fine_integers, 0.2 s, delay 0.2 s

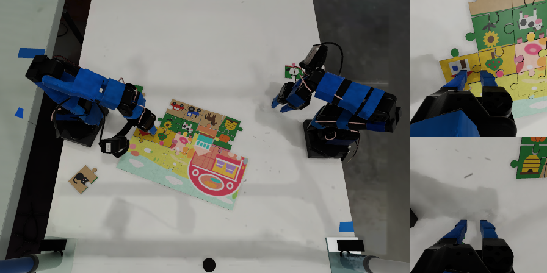R 69 -191 59, 11 18 -98, 28 94 20, 17. L -16 139 29, -1 -11 -99, -45 -89 10, 17. Camera -262 -18 636, 37 2 -93, 8 -100 1
6896,-19078,5868,4470,30119,2932,1738,-1645,13907,2892,29535,-6942,250,1736

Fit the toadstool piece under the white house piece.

6901,-19069,5853,4469,30117,2938,1710,677,14001,3983,30318,-3244,172,3262
